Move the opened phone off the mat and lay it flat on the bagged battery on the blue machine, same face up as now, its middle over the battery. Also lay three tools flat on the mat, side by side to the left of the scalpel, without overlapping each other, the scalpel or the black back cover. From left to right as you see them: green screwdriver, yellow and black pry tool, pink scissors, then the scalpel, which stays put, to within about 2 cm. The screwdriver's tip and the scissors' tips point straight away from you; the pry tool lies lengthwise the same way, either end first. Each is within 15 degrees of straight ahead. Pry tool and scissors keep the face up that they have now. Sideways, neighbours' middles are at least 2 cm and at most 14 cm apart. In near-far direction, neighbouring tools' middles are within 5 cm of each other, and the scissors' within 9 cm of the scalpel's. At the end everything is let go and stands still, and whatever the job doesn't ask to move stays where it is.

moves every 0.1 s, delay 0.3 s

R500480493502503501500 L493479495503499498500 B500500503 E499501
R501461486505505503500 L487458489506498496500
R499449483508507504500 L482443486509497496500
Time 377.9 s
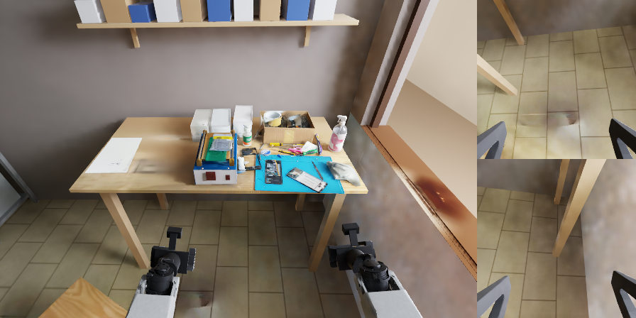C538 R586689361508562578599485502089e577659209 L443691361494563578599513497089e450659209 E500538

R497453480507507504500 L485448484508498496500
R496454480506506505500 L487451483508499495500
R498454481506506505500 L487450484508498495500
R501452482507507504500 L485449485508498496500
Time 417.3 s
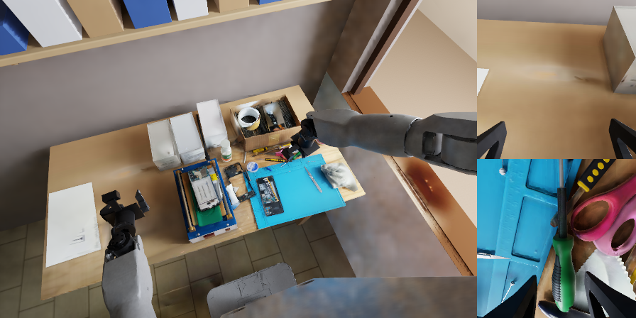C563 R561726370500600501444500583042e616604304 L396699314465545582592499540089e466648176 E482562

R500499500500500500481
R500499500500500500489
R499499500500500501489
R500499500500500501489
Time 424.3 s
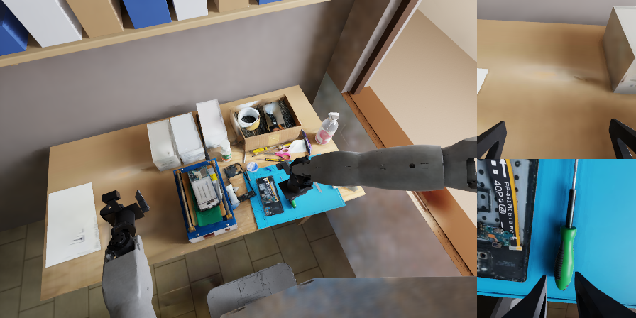C563 R545715322501600498590500544025e631603294 L396699314465545582592499540089e466648176 E482562

R490499523500481500500
R492499524500481500500
R491498527501481500500
R491497530502481500500
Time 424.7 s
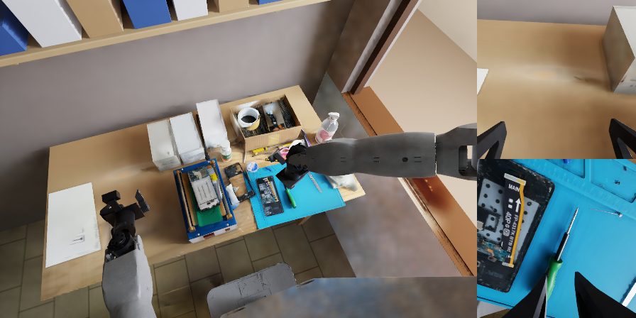C563 R542715333500600498572501570025e626600300 L396699314465545582592499540089e466648176 E482562

R490497528502481500500
R490496528502481500500
R490496529502481500500e483495512
R489495530502482501500e483498510
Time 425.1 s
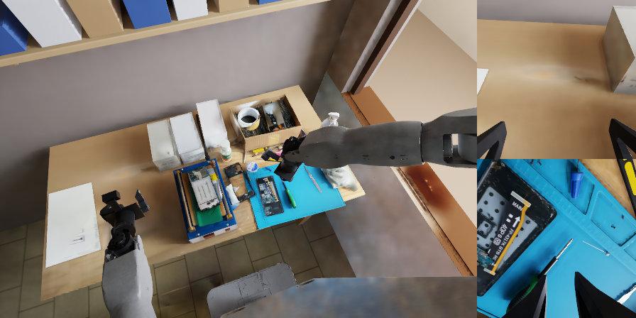C563 R540716341500600498549501587025e619597307 L396699314465545582592499540089e466648176 E482562

R490501527501482501500
R493507522499482499500
R491500521502489500500e485504503
R490501518502495500500e491514495
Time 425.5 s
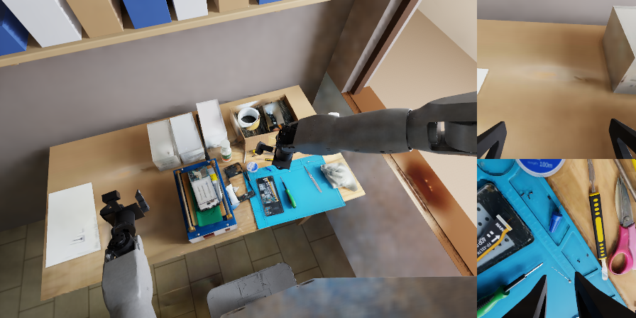C563 R536715351499600500527500596025e613595311 L396699314465545582592499540089e466648176 E482562

R494508511
R506518503
R501515501499499499500
R496507506e495516491
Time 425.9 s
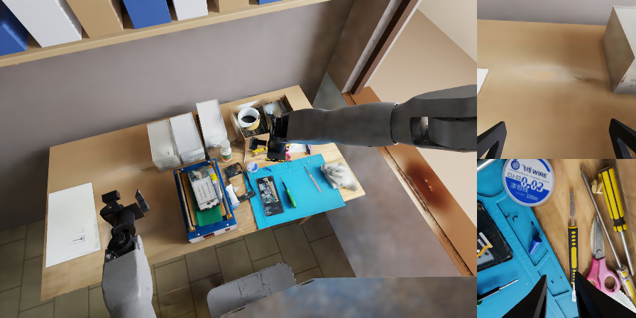C563 R532716361499600501513499599025e606596313 L396699314465545582592499540089e466648176 E482562

R494504506e496517489
R498507503500499501500
R504512496
R501509500
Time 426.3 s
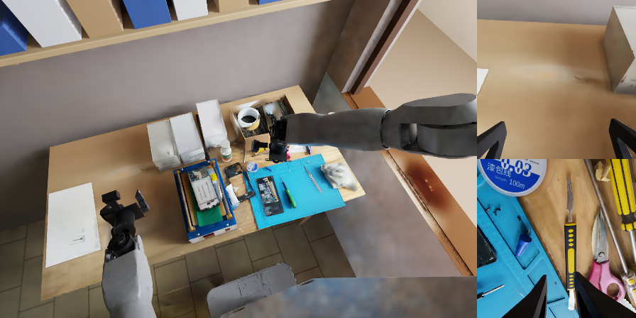C563 R531719364499600502512498599025e604600312 L396699314465545582592499540089e466648176 E482562

R497504503e495511493
R497501501e497509493
R500503497
R504505493
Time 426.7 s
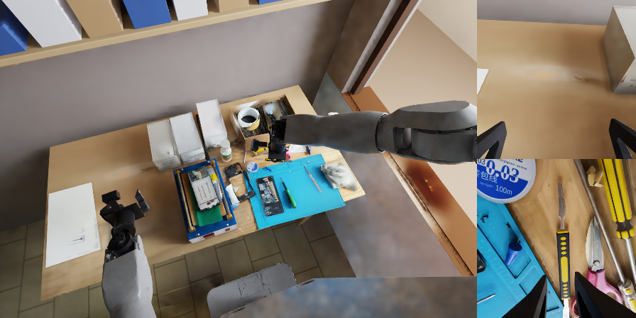C563 R532723364500600500510500599025e602604310 L396699314465545582592499540089e466648176 E482562

hold
hold
hold
R501502498
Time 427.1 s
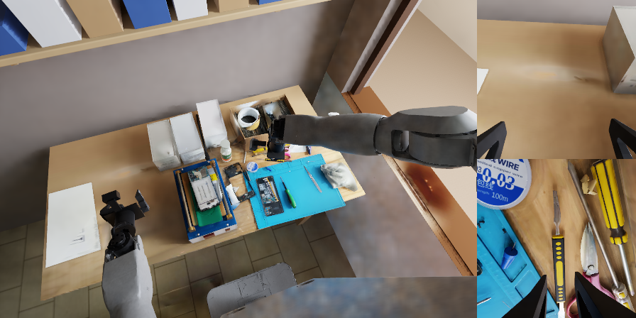C563 R532723364499600501510499599025e602605309 L396699314465545582592499540089e466648176 E482562

R501504497499499499500
R501503497
R499503498
R499505499e498508493
R499504499e498509493
R501508495
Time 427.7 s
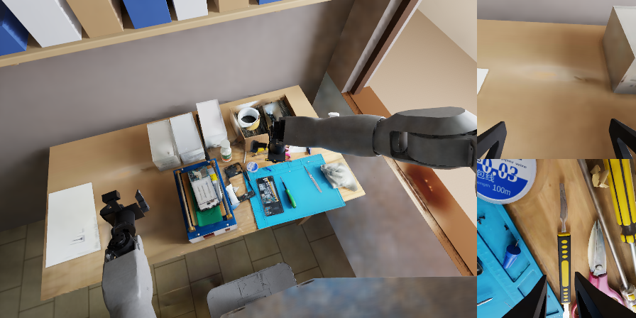C563 R533724363501600499510501599025e601606309 L396699314465545582592499540089e466648176 E482562

R501508495
R499505500
R498503500
R499502500
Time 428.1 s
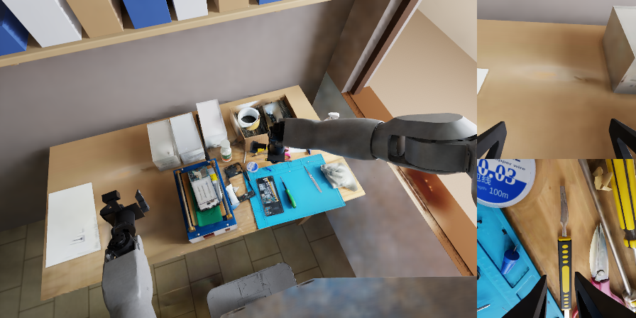C563 R533727363500600500510500599025e600608307 L396699314465545582592499540089e466648176 E482562

R499502499
R500502499
R500502499
R499502500e498505496
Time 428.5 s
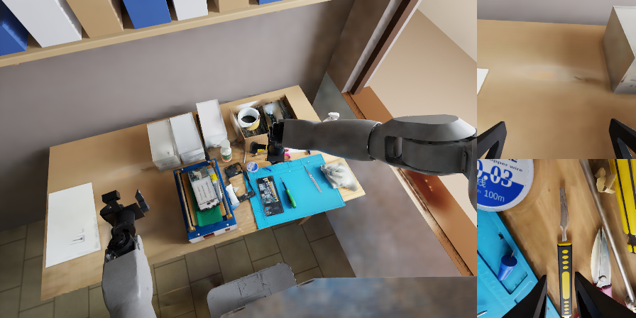C563 R532728363500600500510500599025e599609307 L396699314465545582592499540089e466648176 E482562

R500500500
R500500500
R499498502
R499498503
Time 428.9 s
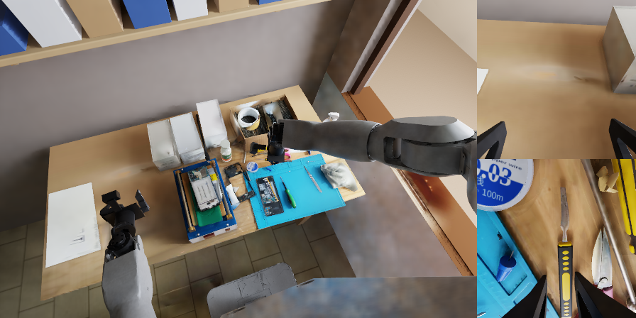C563 R532728363500600499510501599025e599610306 L396699314465545582592499540089e466648176 E482562

hold
hold
hold
hold
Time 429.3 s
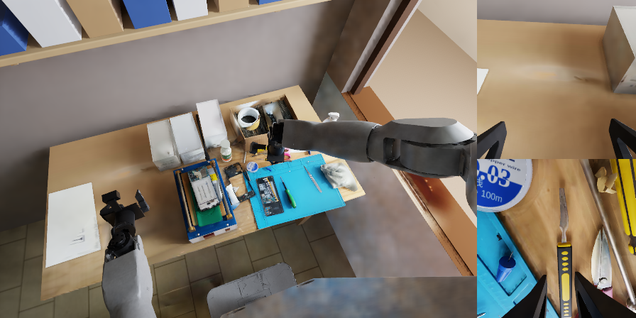C563 R532728363500600499510501599025e599610306 L396699314465545582592499540089e466648176 E482562

R499499500500500501495
R499499500500500501495
R500499501501500500490
R500498501501500500490
R500498501500500500492
R501499500500500500494
R500498500500500500495
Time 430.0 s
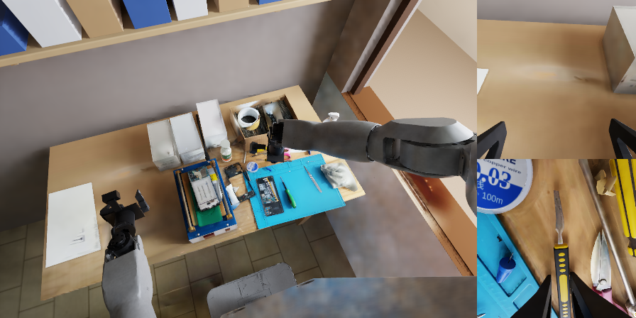C563 R532728363500600500510500599012e599610306 L396699314465545582592499540089e466648176 E482562

R500499499499500500495
R501489499500500500505
R501480497
R502469494500505500500
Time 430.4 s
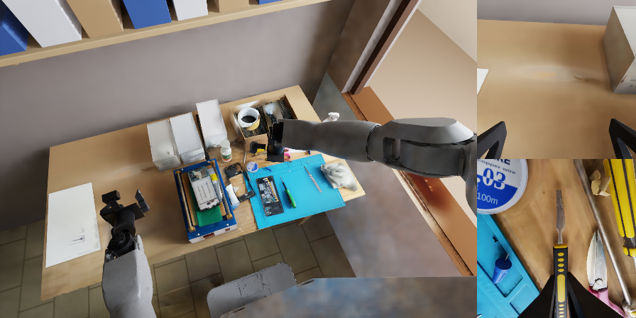C563 R532728364500600500510500599011e600610306 L396699314465545582592499540089e466648176 E482562

R507461497500511500500
R512471493501515500500
R515487484500517500500
R517503471498518499500
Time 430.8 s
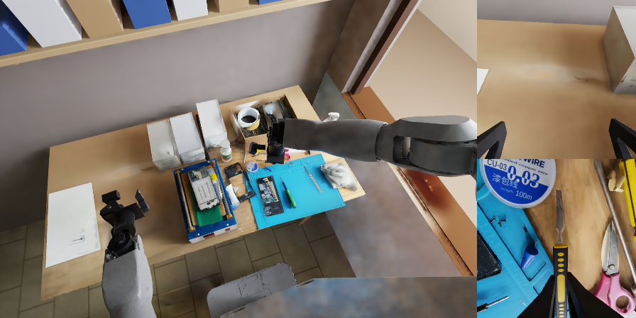C563 R532718360500600498517502599011e605607306 L396699314465545582592499540089e466648176 E482562

R519505468498519498500
R515495480501521499500e520482502
R513489485502523500500e522489494
R517492482501523500500e524496487
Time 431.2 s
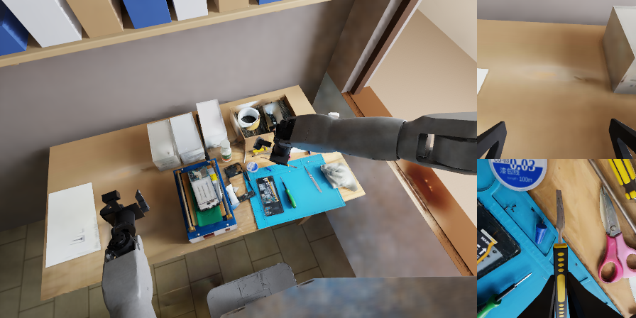C563 R536717353500600498536502593011e613604305 L396699314465545582592499540089e466648176 E482562

R519498474499522500500
R519505469498519499500
R518507468498518499500
R515505469498518500500e517495490
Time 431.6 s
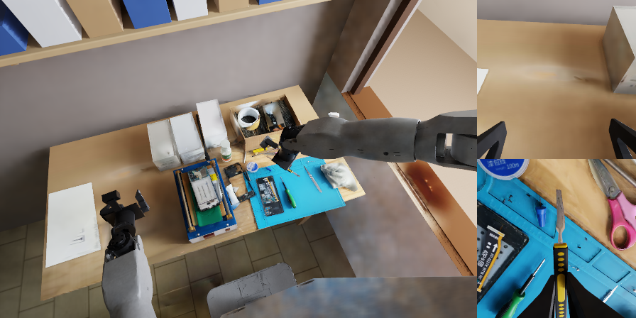C563 R540712349498600502565500576011e621601303 L396699314465545582592499540089e466648176 E482562

R514503471498518500500e516490494
R514495485501518500500
R511494490502518501500
R513507482500516500500
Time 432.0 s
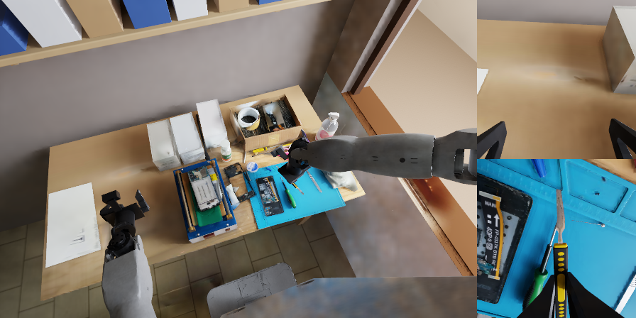C563 R547717332500600496582502557011e629603296 L396699314465545582592499540089e466648176 E482562

R513517478499514499500
R510516480498509499500
R505514489499504499500e498501500
R502513498e494501504
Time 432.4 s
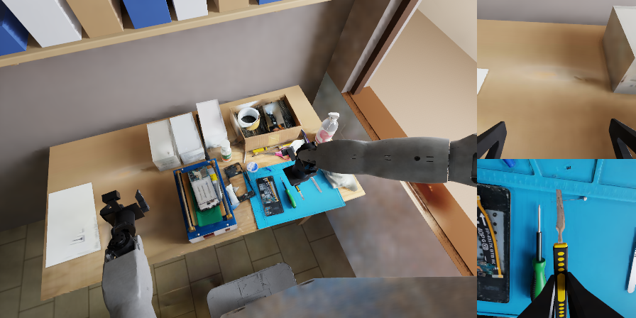C563 R550716331498600501594502535011e633602293 L396699314465545582592499540089e466648176 E482562

R497507508
R495506505
R497506502
R499505501
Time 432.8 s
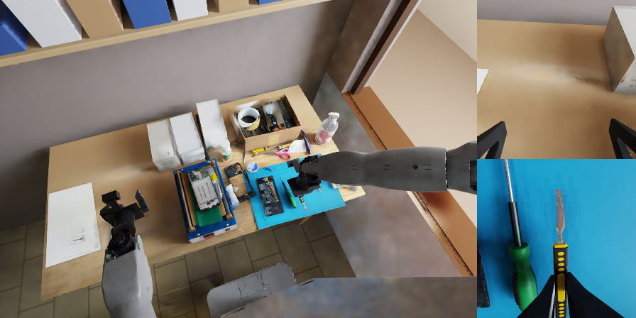C563 R554723326500600499595500531011e633604292 L396699314465545582592499540089e466648176 E482562

R499505501
R499506500
R499507500
R499504500
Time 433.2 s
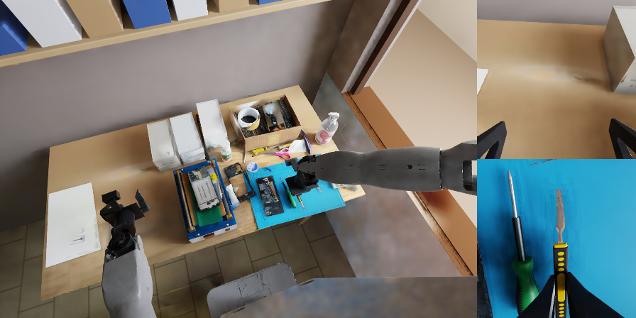C563 R553725327500600499595501531011e631605292 L396699314465545582592499540089e466648176 E482562

hold
hold
hold
hold
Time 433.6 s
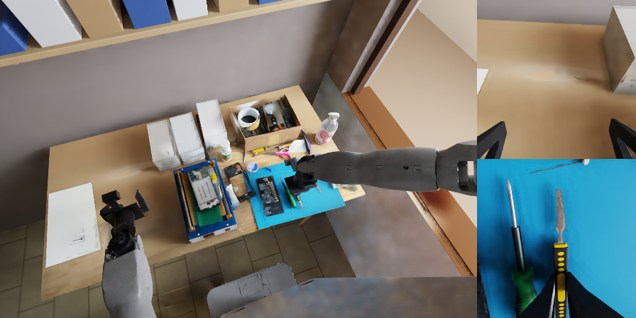C563 R552726328499600500595501531011e630606292 L396699314465545582592499540089e466648176 E482562

R500500500500499500514
R500499500500500500512
R500499500500500500508
hold
hold
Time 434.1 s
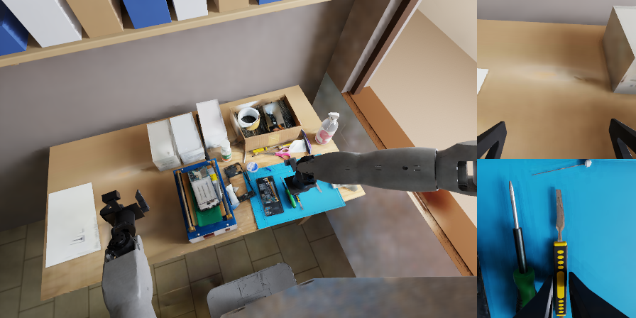C563 R552727329499600500595501532018e630606292 L396699314465545582592499540089e466648176 E482562

hold
R500487500
R500475500
R498468504500494500500
R501466513501489500500
R497476522502485500521
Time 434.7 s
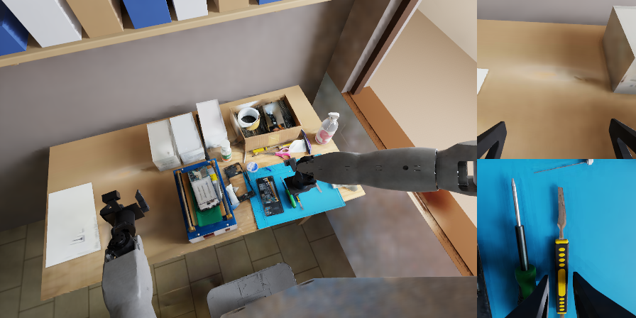C563 R551724326499600499595501533022e631605293 L396699314465545582592499540089e466648176 E482562

R496488523502483499521
R494495522502482499511
R490498517501481500500
R491498518501481500500
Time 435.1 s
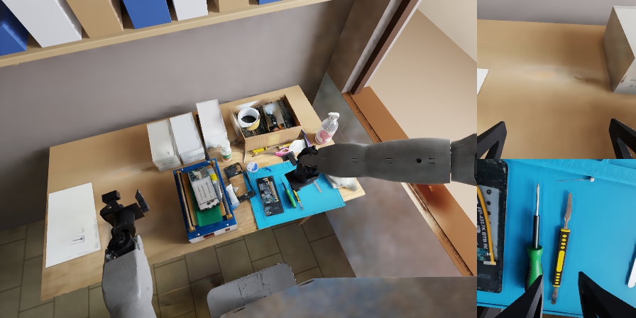C563 R551715333500600500586500550041e632600295 L396699314465545582592499540089e466648176 E482562

R493498520502482499500
R493497522502482499500
R491495523502482499500
R491494524503482499500
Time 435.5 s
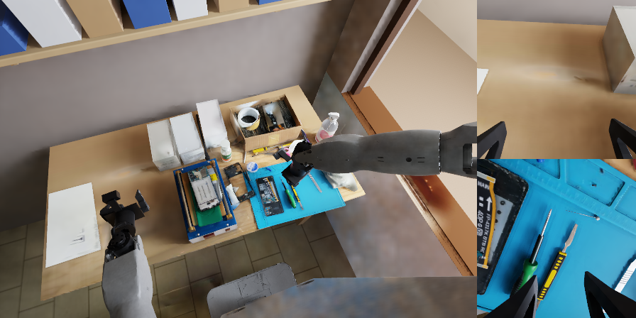C563 R548716337500600501569499572041e628598300 L396699314465545582592499540089e466648176 E482562

R491495523502481500500
R492496522502481500500e488496510
R491495525503482500500e489499507
R492498520502482499500
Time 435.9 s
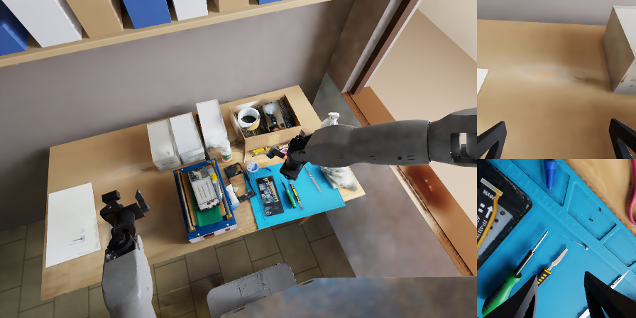C563 R545716344500600502547498588041e622596306 L396699314465545582592499540089e466648176 E482562

R494501513500481498500
R491496520502481500500e488497508
R488492526503482501500e490500505
R490498525502483500500
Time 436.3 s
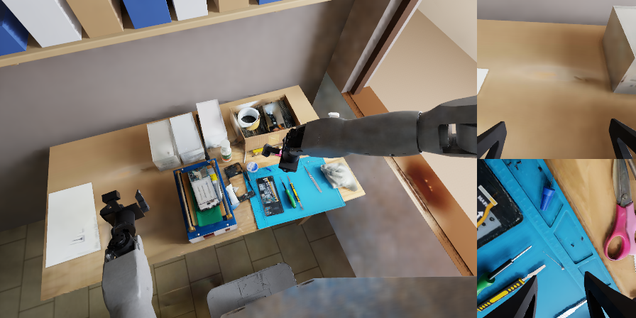C563 R543717350501600503521497598041e617594310 L396699314465545582592499540089e466648176 E482562

R495506520501482498500
R492500517502489500500e490506501
R491501514501496501500e493514494
R496510508
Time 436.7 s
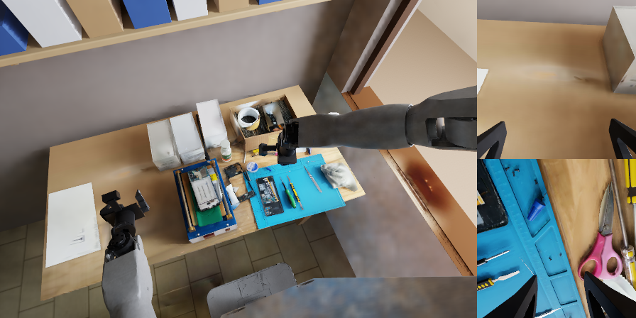C563 R540716359500600506497494600041e613593313 L396699314465545582592499540089e466648176 E482562

R506516504499499498500
R501512503
R497505506500498499500e495516490
R495504505e496519488
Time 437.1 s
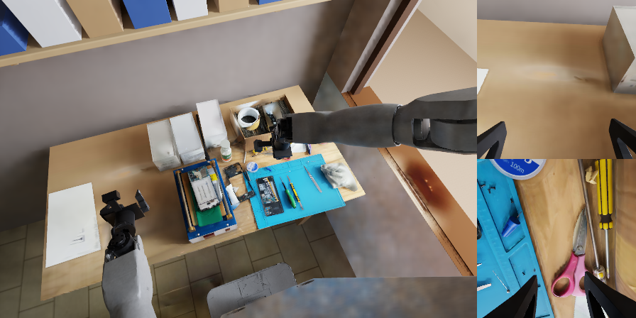C563 R537719365498600507490493599041e608597312 L396699314465545582592499540089e466648176 E482562

R498506503
R504512497
R502509499499499499500
R499503504e497510493
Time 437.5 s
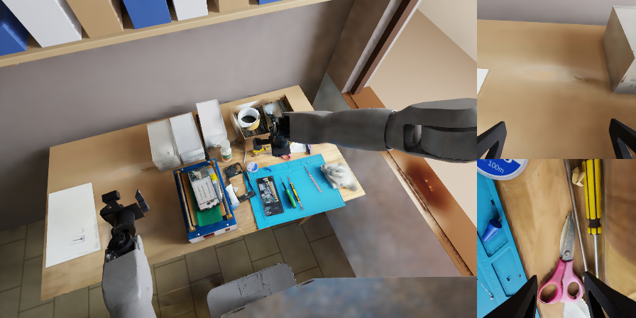C563 R535719369498600508489491599041e606602310 L396699314465545582592499540089e466648176 E482562

R498500502e499509493
hold
R504504494
R502500498
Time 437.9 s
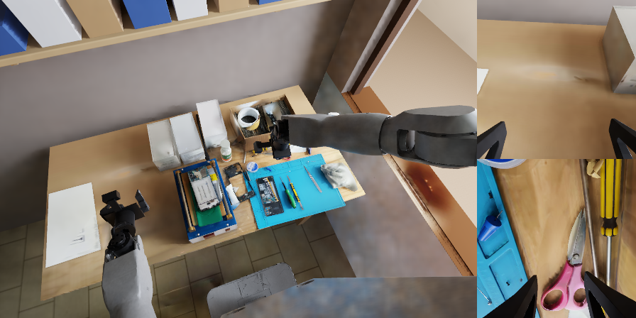C563 R535722369499600508487492599041e604605309 L396699314465545582592499540089e466648176 E482562

hold
hold
hold
R501501500
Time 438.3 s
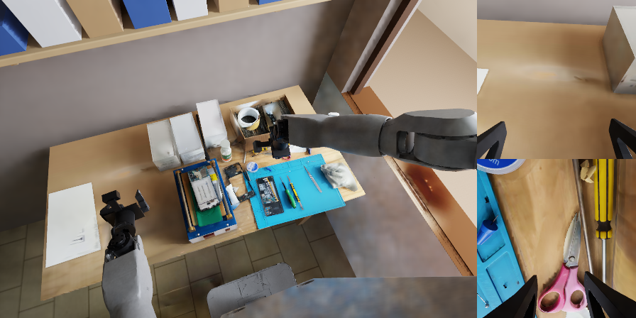C563 R535722369499600508487492599041e604606308 L396699314465545582592499540089e466648176 E482562

R502505500
R503506501499500500500
R501507499
R499507498e497508494
R498506498e497509493
R500507496
R500504498
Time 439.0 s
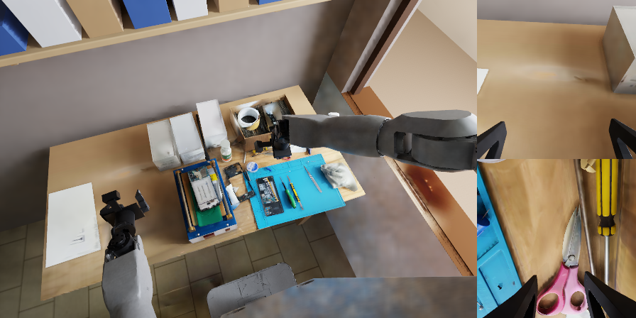C563 R537725369500600507487493599041e603607307 L396699314465545582592499540089e466648176 E482562

R500502500
R500500500
R500500500
hold
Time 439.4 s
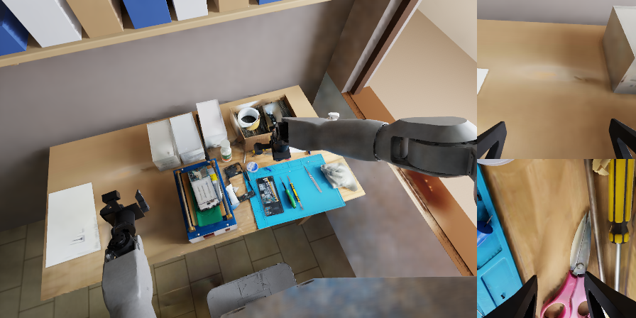C563 R536727368499600506488494599041e602609306 L396699314465545582592499540089e466648176 E482562

hold
R500500500500500500460
R500500500500500500460
R500500500500500500473
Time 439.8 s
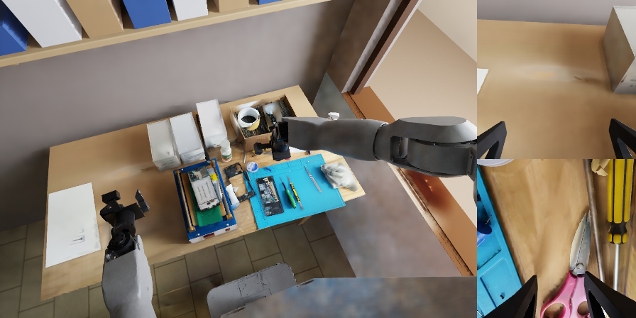C563 R536727368499600506488494599041e602609306 L396699314465545582592499540089e466648176 E482562

R500500498499500500489
R501501498
hold
R499497502
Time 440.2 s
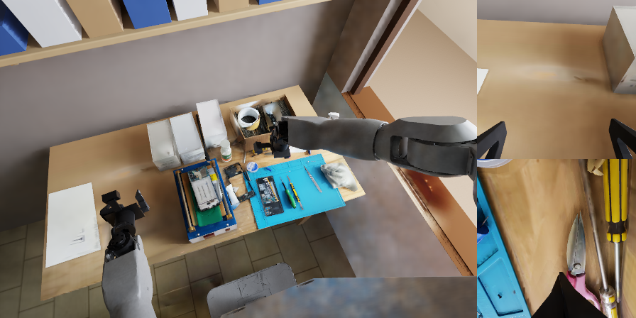C563 R536727369499600506488494599000e602609306 L396699314465545582592499540089e466648176 E482562

R499488501
R500479500
R501468496500505500500
R508459499501511500500
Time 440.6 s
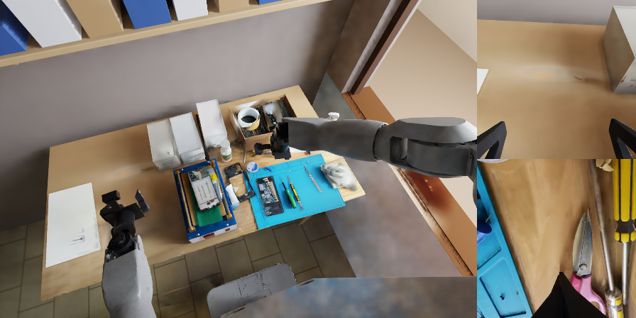C563 R537727368499600506488494599000e603609306 L396699314465545582592499540089e466648176 E482562

R513470493501515500500
R517485488501517500500
R518499478499518500500
R520508470497518499500
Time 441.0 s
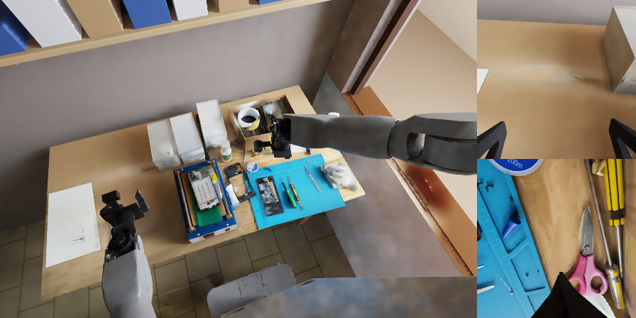C563 R537714366500600507500493600000e611606304 L396699314465545582592499540089e466648176 E482562

R518509468497517499500
R518505472498517499500
R517495483500519499500
R516486494503522500500e517473509
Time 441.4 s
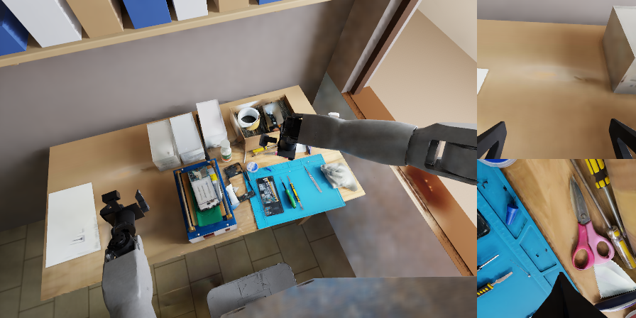C563 R542715357501600505526495596000e618606301 L396699314465545582592499540089e466648176 E482562

R518486492503524500500e519482500
R521494480500524499500e522492490
R523500472498523499500
R522504468498521499500
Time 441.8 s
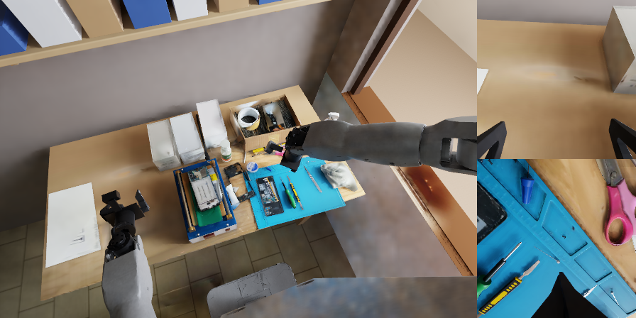C563 R546713353502600507548493588000e624602301 L396699314465545582592499540089e466648176 E482562

R521506468498518499500e519498485
R517504472498517500500e516492492
R515496483500518500500
R513493491502519501500
